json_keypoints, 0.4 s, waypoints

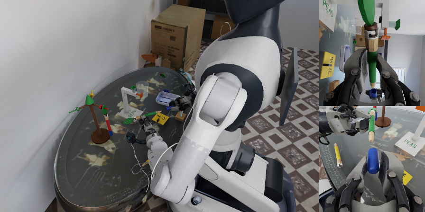R 269 -40 181, 68 69 -22, 71 -71 -2, 20. L 378 83 163, 77 -64 0, 7 7 100, 14. Camera -47 700 958, 34 -64 -69, -89 -47 0
{"right": {"points": [187.3, -123.6, 207.5, 255.5, -26.4, 181.3, 283.5, -54.3, 180.5]}, "left": {"points": [285.6, 160.3, 163.3, 378.8, 84.6, 179.5, 376.6, 82.2, 146.1]}}

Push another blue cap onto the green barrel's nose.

{"right": {"points": [190.6, -117.3, 204.0, 266.4, -26.9, 180.0, 280.5, -41.0, 179.9]}, "left": {"points": [285.4, 158.9, 163.8, 378.0, 82.6, 173.8, 376.8, 81.1, 153.9]}}
